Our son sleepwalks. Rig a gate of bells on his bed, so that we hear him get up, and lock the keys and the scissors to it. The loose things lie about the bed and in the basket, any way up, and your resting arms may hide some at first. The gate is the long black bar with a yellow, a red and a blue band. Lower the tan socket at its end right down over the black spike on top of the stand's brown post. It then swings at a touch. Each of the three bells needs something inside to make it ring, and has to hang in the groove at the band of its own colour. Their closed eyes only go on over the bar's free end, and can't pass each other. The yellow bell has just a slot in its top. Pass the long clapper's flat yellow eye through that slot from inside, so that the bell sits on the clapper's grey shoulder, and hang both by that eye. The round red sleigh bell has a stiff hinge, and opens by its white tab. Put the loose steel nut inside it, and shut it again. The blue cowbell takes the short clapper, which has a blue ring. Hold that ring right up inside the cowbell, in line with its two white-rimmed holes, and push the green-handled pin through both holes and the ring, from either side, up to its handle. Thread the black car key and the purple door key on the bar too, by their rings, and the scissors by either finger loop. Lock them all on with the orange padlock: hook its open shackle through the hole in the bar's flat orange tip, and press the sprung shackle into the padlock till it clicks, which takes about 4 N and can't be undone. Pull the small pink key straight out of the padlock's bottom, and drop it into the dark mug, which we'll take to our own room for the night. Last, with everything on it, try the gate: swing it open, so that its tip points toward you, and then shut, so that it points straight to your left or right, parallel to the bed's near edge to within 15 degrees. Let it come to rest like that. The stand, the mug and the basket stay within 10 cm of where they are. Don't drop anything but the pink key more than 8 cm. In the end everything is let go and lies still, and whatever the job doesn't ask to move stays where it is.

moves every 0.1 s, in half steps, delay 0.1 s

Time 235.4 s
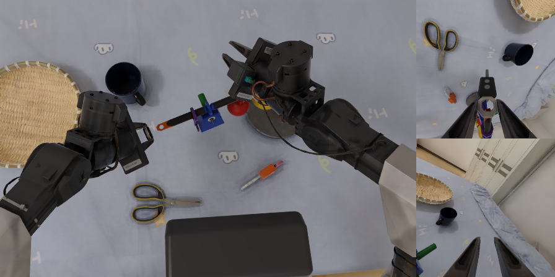C576 R513676334448545572543441568023 L474699300538584540463474589028

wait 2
L506504504
L509504509
L511504509
L508504504
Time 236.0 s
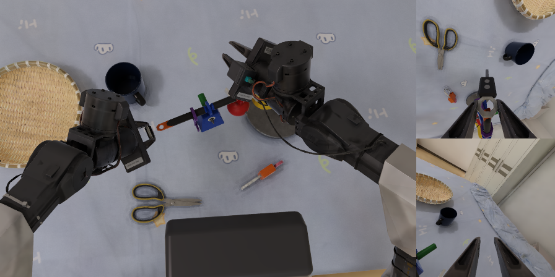C576 R513676334448545572543441568023 L475699300538584540463475589028

L504502500
hold
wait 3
L502500502
L504500504
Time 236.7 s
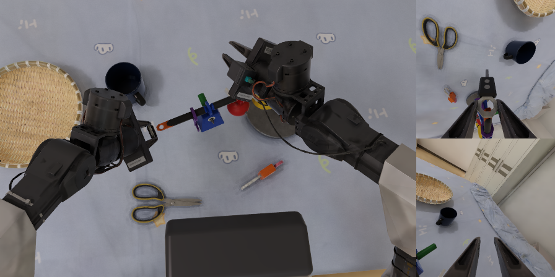C576 R513676334448545572543441568023 L476699301538584539463475589028

L508500504
L510500505
L514500505
L514502505
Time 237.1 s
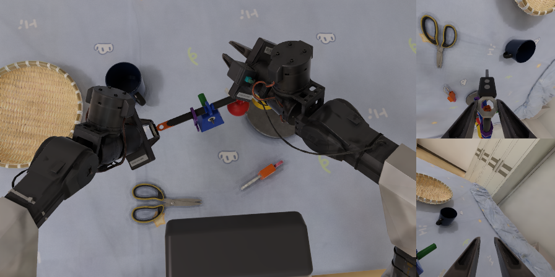C576 R513676334448545572543441568023 L477699302538584539463475589028

L520502507
L523502509
L533502512
L537502512
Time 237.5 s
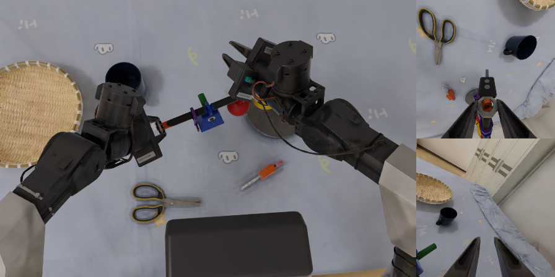C576 R513676334448545572543441568023 L481699303538584540462475589028

L541502515500502500490
L539504514502504500490
L535504512
L529502510502504498490
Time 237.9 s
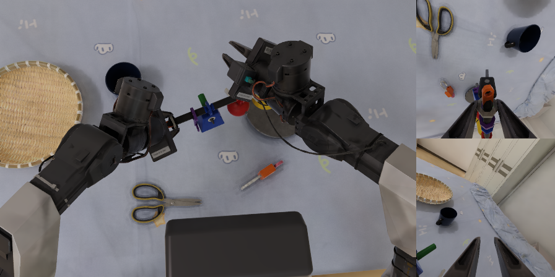C576 R513676334448545572543441568023 L487699306538583540464474589028

L516502505
L512502505
L514502505
L518502505500502498490
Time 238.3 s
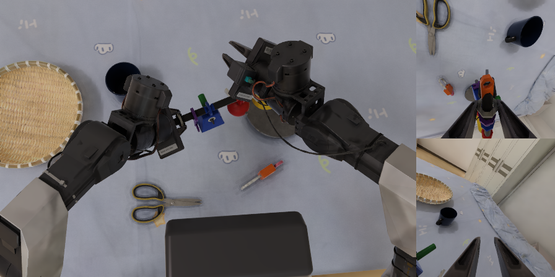C576 R513676334448545572543441568023 L491699307539583540464474590028

L516506505
L516504507
L512504505
L508504500
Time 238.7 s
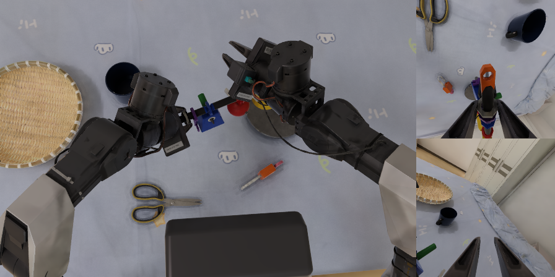C576 R513676334448545572543441568023 L493699308540582540465474590028

hold
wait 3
L500502500500502500525
L500502500500502500525
L500502500500500500521
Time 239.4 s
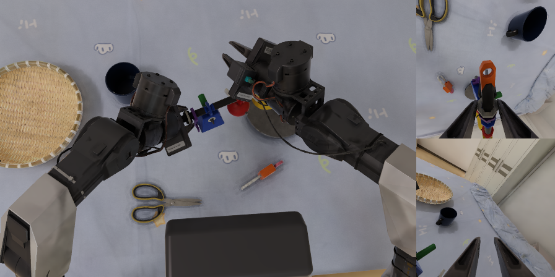C576 R513676334448545572543441568023 L494699308540582540465474590047

L500500502500500500505
hold
hold
hold
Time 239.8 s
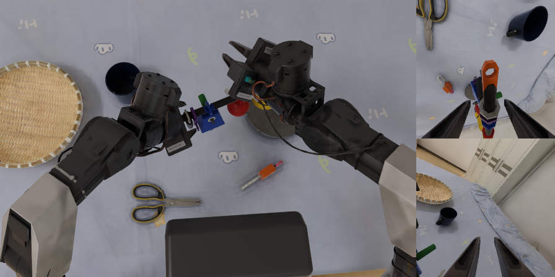C576 R513676334448545572543441568023 L494699308540583540465474590052

R503498482490496503500 L487474487
R506498464478492505500 L474450474
R508492466478494503500 L475442478
R510486473482494505500 L464458472504508496500
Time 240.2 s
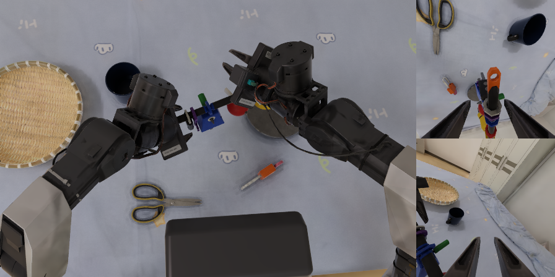C576 R514677329445552565542450576023 L491695305540584538466475591052

R508494468480492505500 L450486459502516498500
R512498465478492503500 L437500450498516502500
R514496465478494505500 L441508452498514498500
R514494463478494507500 L445518453496514496500
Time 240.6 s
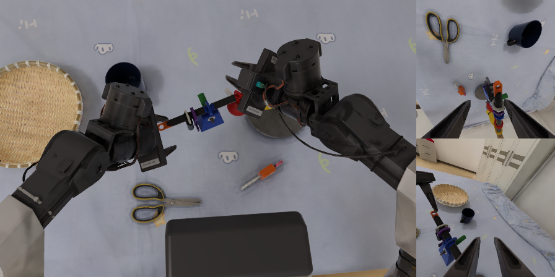C576 R514677323440559554539462584023 L484695297545584532477476594052

R514496463478494505500 L445528455494514498500
R514494463478494505500 L452538459494512494500
R513494459478494505500 L458546461493510490500
R511494459478494505500 L460554462489510489500
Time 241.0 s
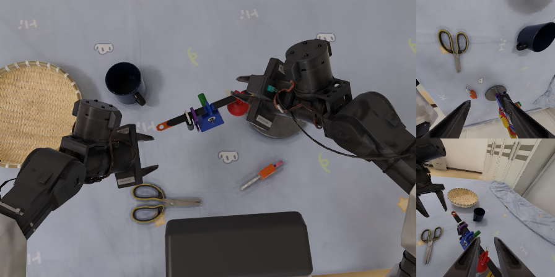C576 R517677314435565539535480592023 L475703287553582522488482598052

R511492457478492505500 L464556466489508487500
R511490457478492505500 L468562468489506485500
R511492457478494505500 L470566466487506485500
R509490454478494505500 L470568470489504489500
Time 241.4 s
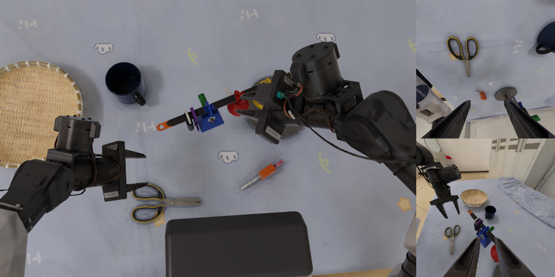C576 R518676304431568524530497595023 L470713281563577512495488599052

R509490454476494505500 L472574474488502493500
R507488456476494505500 L473574476490502493500
R507490458478492505500 L473574476490502493500
R506494460478492505500 L472574474490502495500
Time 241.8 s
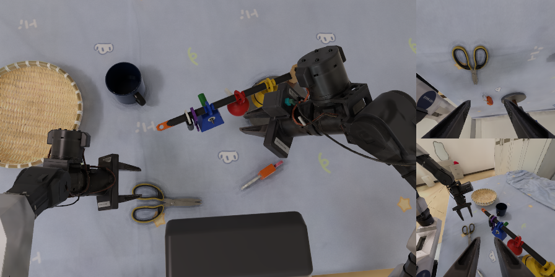C576 R519674295428569509525514596023 L465726276567574507497493600052

R506496466478494503500 L473570476492500498500
R505496478486498501500 L481548483492498500500
R502500494 L485538483494500498500
R500504498 L487532485
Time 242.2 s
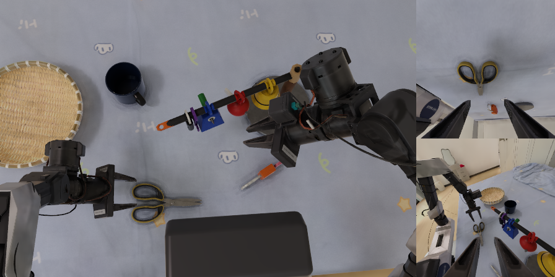C576 R520673291427568501522523595023 L462735273568573504498496600052

L487534483496498498500
L491528485
L491522487496500500500
L493518490
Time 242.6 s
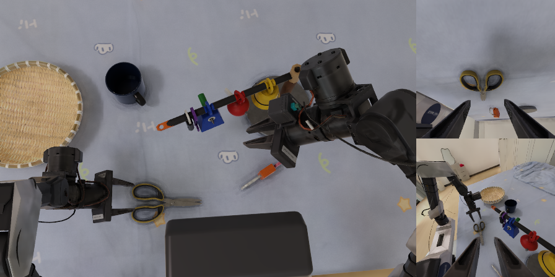C576 R520673290427568500522524595023 L460741270569572503499497600052

L493516492
L494516492498500498500
L494514494
L494514494
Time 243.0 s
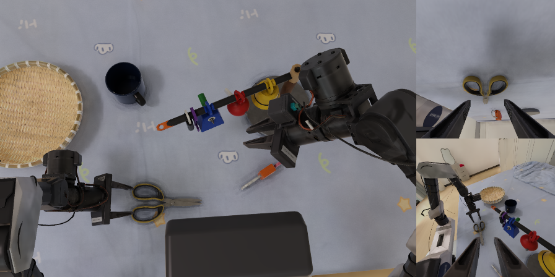C576 R520673290427568500522524595023 L459743269570572502499498600052

L496508496
L496504498
hold
hold
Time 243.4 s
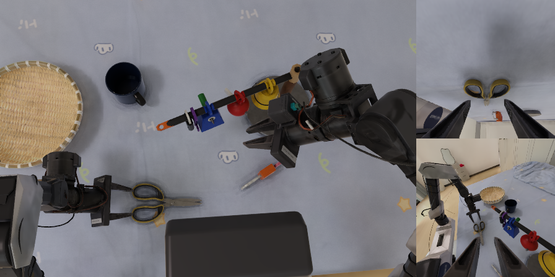C576 R520673290427568500522524595023 L458745268570572502499498600052

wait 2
L512514501498502496500
L524526499496504492500
L526532498494506492500
L524528495494506494500
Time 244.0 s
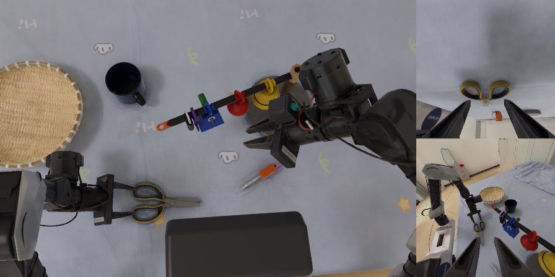C576 R520673290427568500522524595023 L461748269572569500501499600052

L520522497496504496500
L512512499
L510510499
L510510501
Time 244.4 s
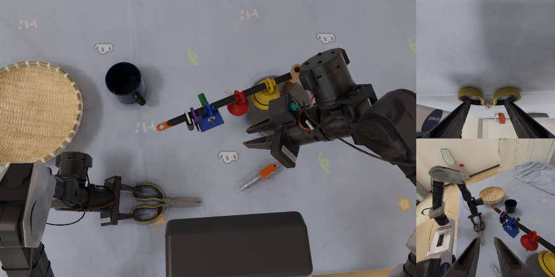C576 R520673290427568500522524595023 L463751268574568498502501600052

L512512499
L512514497
L512514497
L508510496
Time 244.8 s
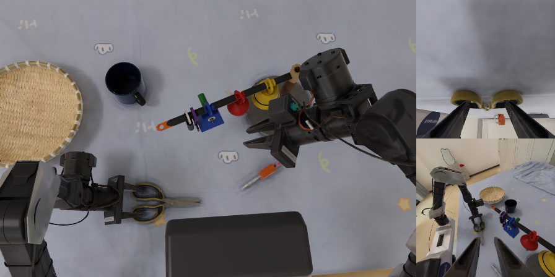C576 R520673290427568500522524595023 L465753269574567499502500600052

L504506496
hold
hold
hold
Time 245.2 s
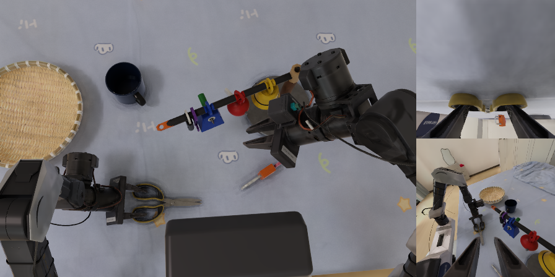C576 R520673290427568500522524595023 L465754269574567498502500600052

L502500500500500500460
L502500500500500500460
L502500500500500500461
L500500500500500500480
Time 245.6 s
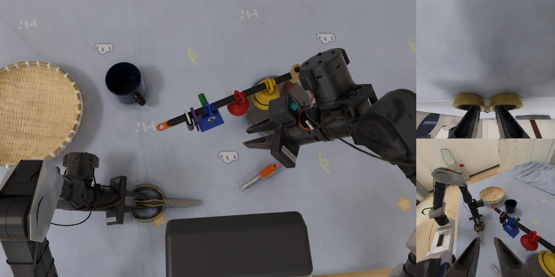C576 R520673290427568500522524595023 L466754269574567498502500600017

L500500500500500500484
L500500500500500500484
L500500500500500500484
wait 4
L494478500
L490456499
